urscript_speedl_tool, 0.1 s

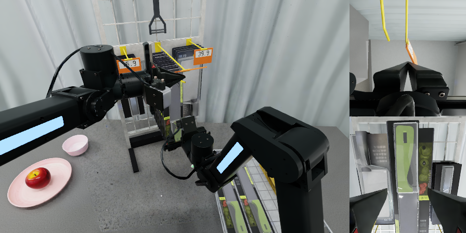R 11 446 514, -35 6 93, -94 0 -35, 67. L 12 193 417, 93 2 36, 1 -100 2, 0. Camera 709, -1 60 80, 100 1 0

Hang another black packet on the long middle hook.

speedl(in_tool([-0.012, 0.000, -0.015, 0.00, -0.04, 0.00]), a=5) # right
rq_move(56) # right
speedl(in_tool([0.000, 0.000, 0.000, 0.00, 0.00, 0.00]), a=5) # left
rq_move(255) # left
